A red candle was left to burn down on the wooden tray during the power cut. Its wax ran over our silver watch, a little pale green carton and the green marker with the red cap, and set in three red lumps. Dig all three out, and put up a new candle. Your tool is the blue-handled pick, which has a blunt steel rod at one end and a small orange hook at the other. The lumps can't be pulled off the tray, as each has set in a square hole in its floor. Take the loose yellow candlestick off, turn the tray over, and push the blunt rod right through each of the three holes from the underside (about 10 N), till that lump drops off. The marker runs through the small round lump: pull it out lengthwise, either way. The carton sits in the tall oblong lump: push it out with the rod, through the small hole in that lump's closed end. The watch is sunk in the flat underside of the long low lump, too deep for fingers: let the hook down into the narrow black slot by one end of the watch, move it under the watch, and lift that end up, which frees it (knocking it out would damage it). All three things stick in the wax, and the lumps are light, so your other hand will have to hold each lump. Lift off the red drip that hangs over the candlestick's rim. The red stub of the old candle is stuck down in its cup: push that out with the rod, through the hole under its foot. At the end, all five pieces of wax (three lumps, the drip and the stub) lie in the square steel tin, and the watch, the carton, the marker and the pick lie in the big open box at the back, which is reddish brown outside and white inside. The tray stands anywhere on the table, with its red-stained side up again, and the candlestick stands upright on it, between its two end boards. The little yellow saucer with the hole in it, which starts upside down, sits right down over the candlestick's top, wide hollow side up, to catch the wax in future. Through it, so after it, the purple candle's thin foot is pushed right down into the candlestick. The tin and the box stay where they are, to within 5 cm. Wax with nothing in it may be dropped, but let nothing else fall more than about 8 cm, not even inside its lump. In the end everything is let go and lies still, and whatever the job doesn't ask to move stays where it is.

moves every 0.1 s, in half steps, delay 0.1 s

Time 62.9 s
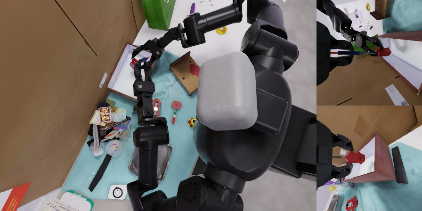C580 R468732348425558468561541432055e599666378 L481697338491521597407465499016e495689189

L502500505e488492503
R497496499
R497496499
hold
hold
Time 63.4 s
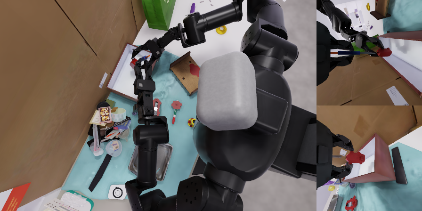C580 R468732348425558468561541432055e599665378 L482697339491521597406465499016e494689191

hold
L496502502499500498490
L497506503497500497490
L494510507497498497490
L493512510497498497490
L493518508e487492506
L494518507e486490502
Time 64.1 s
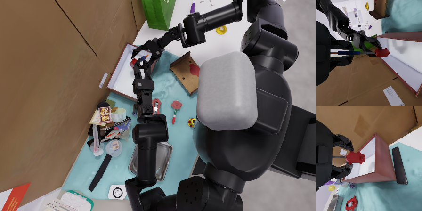C580 R468732347425558468561541432055e599665378 L480699340490524597406466499016e493689192

L494524505
L491528504
L490530507
L489534509
L489538509
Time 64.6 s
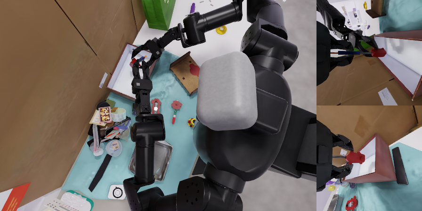C580 R468732347425557468560541432055e599665378 L478705342490524597406466499016e492688193

R500498496 L485546507e493496508
R500498496 L483550506e489494509
R498498496 L482548504
L483548506
L485544507
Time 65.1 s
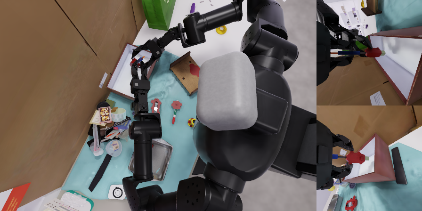C580 R468732348425558468561541432055e599665378 L475713344491523597406466499016e491688196

L488534503
L494520501
R500502504 L504496498e486488498
R500502504 L509484496e481484493
R500500504 L517454490
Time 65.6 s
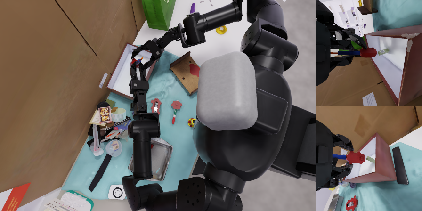C580 R468732347425557467561541432055e598665378 L474718345490524596406467498016e490688197

R500502504 L526434484
R501502506 L527420483
R501502506 L527420483
R501502506 L523430487
R501502506 L519442489
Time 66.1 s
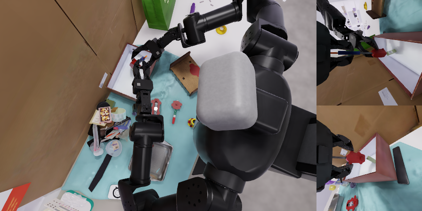C580 R468732347425557467561541432054e598665378 L479702341490525596406467499016e487684192

R501502506 L512460492
R500502504 L507472497
L504486498
L502492499
hold
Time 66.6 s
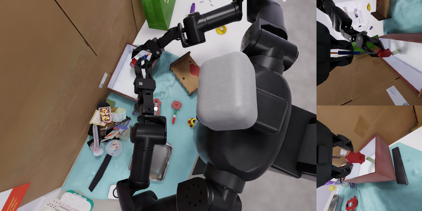C580 R468732348425557468561541432054e599665378 L482695339490524596406467499016e486682191

hold
hold
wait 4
R504490498 L493500479501498493490
R506482499 L487498457501494488490
R513464494493502499490 L473500416503488479490
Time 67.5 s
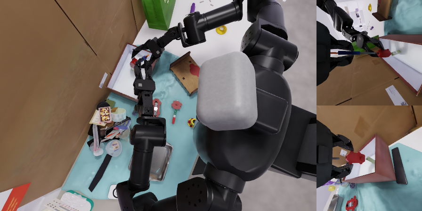C580 R468731348425558468560541432054e599664379 L481695337490524597405470498016e487681187

R520450491487506495490 L466498386506484469490
R524442480468512488490 L455504369504480465490
R523440468450518481490 L457502368505480463490
R520454451445522477490 L462510372507480453490
R517464437446522474490 L467518379510480445490
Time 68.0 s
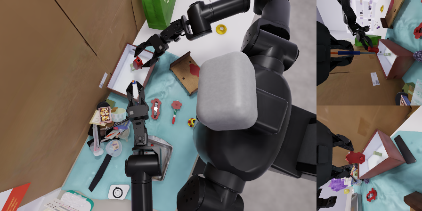C580 R474719343427556460554512417055e601658381 L472693308483522596402502482016e495668161

R514488401447522465490 L472530385512480435490
R507508380449522460490 L473538387515478427490
R500506359447520461490 L475540388516478425490
R499514362448522458490 L480540388515478423490
R501518363447522456490 L480542388515478423490
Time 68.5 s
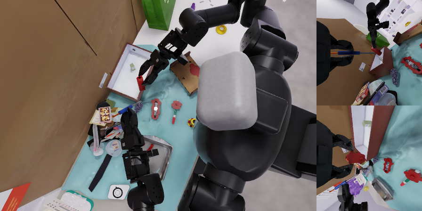C580 R477719316438559448528455415055e594672375 L465697280478518596429565472016e500644146

R504520364447522456490 L482540389517480422490
R506524363448522453490 L481540395518478424490
R509528360448522453490 L479540400518478424490
R512528358446522454490 L477538407519478425490e483458512
R516528356445522452490 L470534410519476430490e485474511
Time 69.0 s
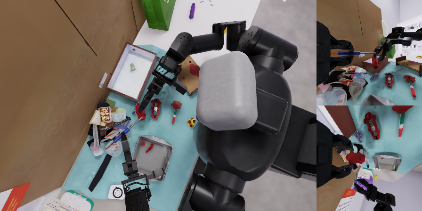C580 R477724282448554434484418445055e585691356 L460705254472517594498598481016e498626145

R515530359447522452490 L473538416520476427490
R515528359447522452490 L472538414521476426490
R516534367452520454490 L470538415520476429490
R519540377460520455490 L471540417519476432490
R518546395469518457490 L478532433516480444490
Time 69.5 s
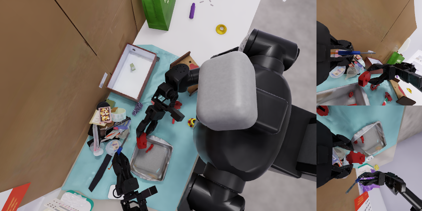C580 R478732249452542423442419492055e587702331 L454713234465520592563578507016e497627145

R520548405477514460490 L484528446513484457490
R516544425484512465490 L493518466508490474490
R516536433487510471490e488502479 L497514479503494488490
R511524456489506481490e484500507 L500508491499498494490
R510514469496500491490 L501506493
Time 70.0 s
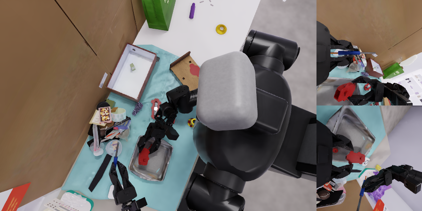C580 R481743230455544422420442513055e588704316 L450717225462522590580557520016e499633144

R503506488498500495516 L503504497
R503498492497500499516e494500507 L503504497
R503500497500500500514e496500511 L501504497
R503500497500498500506 L501504497
R501496497 L501502497
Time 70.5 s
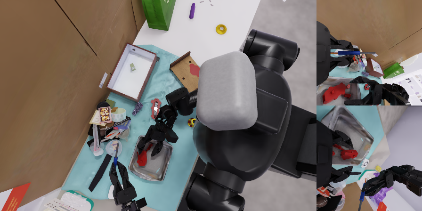C580 R482745227456544422418445515069e586704317 L450717225462523590580556519016e499632144

L501502497
L501502497
L501502497
L501504497
L501502497
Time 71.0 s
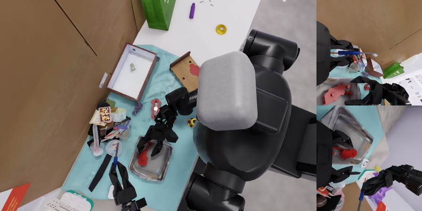C580 R482745227457544421418445515069e587704318 L450717224462523590580556520016e499633144

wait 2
R503486516496504502500 L510504513504502498490
R505474535490508502500 L517504527505504496490
R510450575479514503500 L532504556510508493490
R512434604471518504500e560482574 L540502578516512491490
R517444624467520495495e561476576 L545502589517514488490
R522456626466516487495 L541500589517514490490
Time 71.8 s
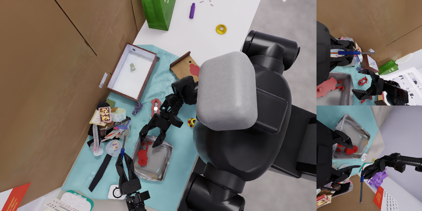C580 R484733243448528419421448532069e596701328 L459719236471520594586549517016e502641144

R524466630460516481489 L542498588517514490490
R526472633458516475492 L542500588517512490490
R529480636458518471488 L543500590517512490490
R528478634458516471492e555470519 L545502589517514488490
R529478625460514474489e548474513 L545502589517514488490
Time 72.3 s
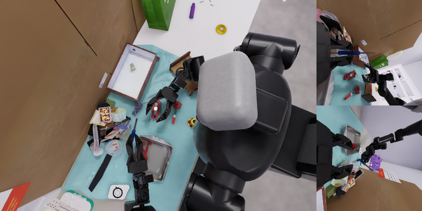C580 R490724273441510420420478556057e609695340 L470721256483510598591539512016e507657146

R522480622462516475492 L542504588517512488490e535588539
R512490574476510482488 L544504588517512488490e539586546
R495496528489506490491 L539502586517512488490
R494496501494502496493 L534504575514510492490
R494496496 L530502566512508492490
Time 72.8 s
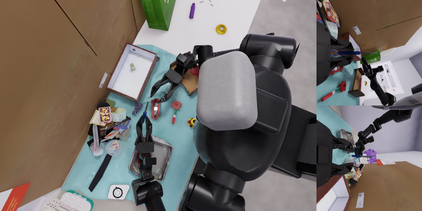C580 R494719295435499424425510565040e616690343 L483722279498497600596527503016e515678157

R494498496 L523502545508508494490
L513500529505504496490
L504500514
L501500506
L499498503
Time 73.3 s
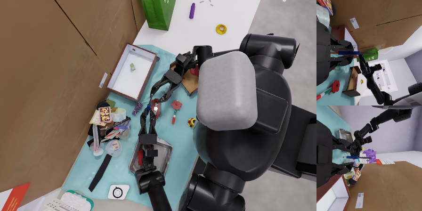C580 R493719295435498424425510565038e616690343 L487723287502492600597523500016e516685163

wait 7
R495498494
R489498485
R478496471497498499500
R469494461
R473494464500498500494
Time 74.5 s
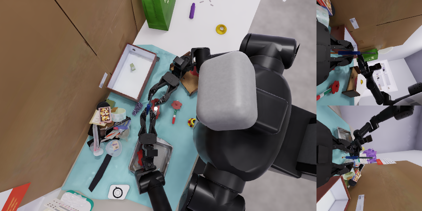C580 R490719291435499424425512565038e613692341 L487723288502492600597523500016e516685163

R479494472500498500494
R485494482498500501495
R491494489
R498498495500500500467
R499500498500500500467
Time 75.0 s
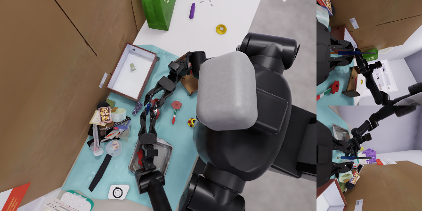C580 R486719286435499424425512564027e610694339 L487723288502492600597523500016e516685163

R500498500500500500478
R500498500500500500485
R500498500500500500485
R500498500501500502485
hold
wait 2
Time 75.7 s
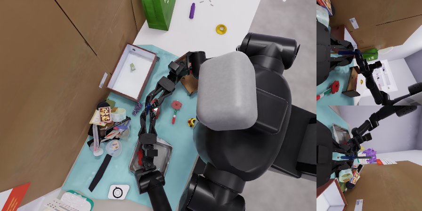C580 R485719286435499424425512565016e610694339 L487723288502492600597523500016e516685163

hold
L500500500500500500519
L500500500500500500519
L500500500500500500516
L500500500500500500507
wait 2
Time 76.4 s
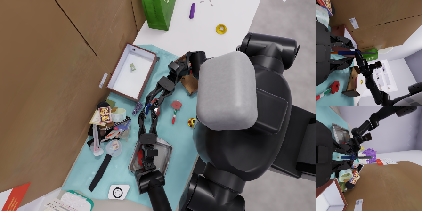C580 R485719286435499424425512565016e611694340 L487723288502492600597523500033e516685163

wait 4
R507498510508506494490 L499502474500500500507
R512496521516512491490 L499506445500500500507
R525488539528520485490 L503536439481500498511
R533486553538528478490 L507556448466500493508
R533478544536522482490 L516564468451500489509
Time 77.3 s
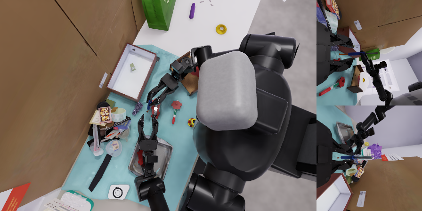C580 R488719292426517434435508575016e618688344 L487727279501499600598521499042e515680158

R529480531526516486490 L522578486441498487506
R517490519516510493490 L532576492439500486508e481446469
R510492507507504497490e514490496 L532578494438502484506e485472487
R505500502e507500492 L523560498449502488507
L515546504456500491505
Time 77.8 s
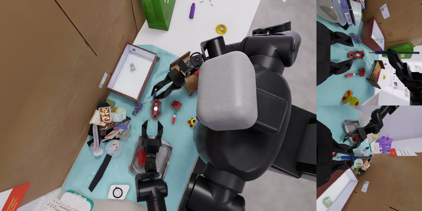C580 R492716298422535447444500583016e627679349 L492750275503552586600506492052e510668150

L511530506471500494500
L511512510485502496500
L504506505495500498500
L502498504
hold
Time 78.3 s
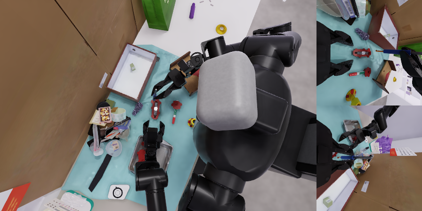C580 R492716298422535447444500583016e627679348 L494756275506567574600500492056e508671153

hold
L501502497
L501502497
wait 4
L501510506
L500516515
L502526532
L499534542
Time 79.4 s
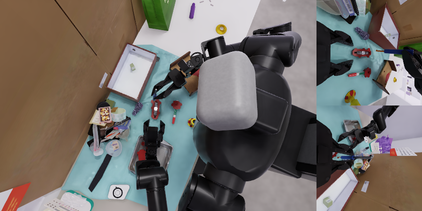C580 R493716298422535447444500583016e627679348 L495758277506567574600500492056e509674155

L502530539
L502522528
L499512518
L501508511
L501504506498502501460
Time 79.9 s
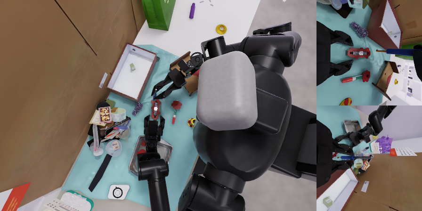C580 R493716298422535447444500583016e627679348 L495764284506567574600500492056e510681161

L500502504500502500460
L500498504500500500460
L501500502500500500460
L501500502500500500460
L501500502500500500460
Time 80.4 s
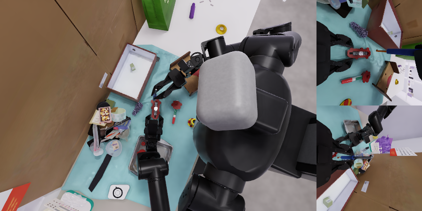C580 R493716298422535447444500583016e627679348 L495764284506567574600500492042e510681162

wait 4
L501488502
L501478502
R500498496 L497456503502496499490
R499496489 L494442505503492501490
R501488453504504494490 L494450511501474502490
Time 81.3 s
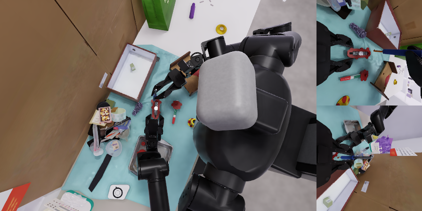C580 R493716298422535447444500583016e627679348 L495761284505568573600499493042e509680161

R502478422508506488490 L494466516501458502490
R502482427504502494490 L506480523504448498490
R499504454 L503492525504442498490e608560534
R501532484 L508500523503450497490e607556541
R502538495 L505504520503456497490
